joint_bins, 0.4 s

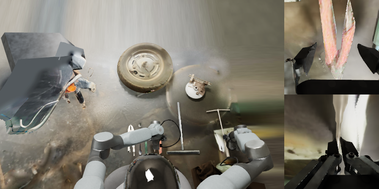R joints -12 37 -89 41 -81 17 17, 350 -578 21, 13 1 -99, -5 100 0, 8. L joints 16 -88 67 -55 53 -20 51, 344 -94 29, 0 -10 -99, 5 99 -10, 75. Camera 70 24 1612, 37 -1 -93, -3 -100 0

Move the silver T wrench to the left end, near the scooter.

169 83 126 202 114 150 99 0 113 156 117 66 110 136 166 209
